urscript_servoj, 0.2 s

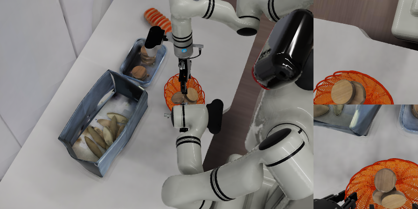R joints 51 118 -82 -72 -150 -117 199, 305 -134 116, -16 10 -98, 18 -98 -13, 61. L joints -37 -112 136 88 138 59 -81, 272 -44 47, 13 -46 -88, -25 84 -48, 25. Camera 98 595 1227, 20 -47 -86, -92 -39 0
servoj([0.8960, 2.0643, -1.4272, -1.2616, -2.6164, -2.0413, 3.4754]) # right
rq_move(0) # right
servoj([-0.6434, -1.9604, 2.3783, 1.5379, 2.4117, 1.0344, -1.4134]) # left
rq_move(152) # left

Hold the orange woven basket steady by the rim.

servoj([0.8917, 2.0361, -1.4879, -1.2651, -2.5528, -2.0202, 3.5188]) # right
servoj([-0.6457, -1.9842, 2.3853, 1.4962, 2.4208, 1.0120, -1.4038]) # left
rq_move(179) # left
